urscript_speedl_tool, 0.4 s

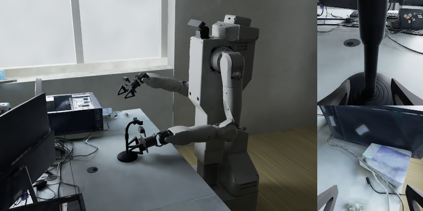R -266 722 2196, -67 49 -55, -63 0 77, 89. L -162 814 1541, -93 18 -32, -33 -1 94, 53. Base. Head 0 50. Camera 869, 0 34 94, 100 0 0

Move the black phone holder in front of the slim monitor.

speedl(in_tool([0.000, 0.000, 0.000, 0.00, 0.00, 0.00]), a=5) # right
rq_move(2) # right
speedl(in_tool([0.002, 0.001, 0.027, 0.00, 0.00, 0.00]), a=5) # left
rq_move(113) # left
set_base([0.000, 0.000, 0.000])
set_head([0.00, 0.00])
